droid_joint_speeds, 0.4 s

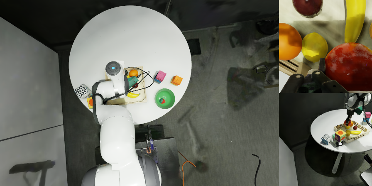R joints -3 37 6 -105 -2 144 -30, 655 40 116, 3 3 -100, -57 82 1, 71. Camera 465 -69 1020, 10 -2 -100, -11 -99 1

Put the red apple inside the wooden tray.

[0.08, 0.22, 0.04, 0.25, -0.06, -0.05, -0.13, 0.64]
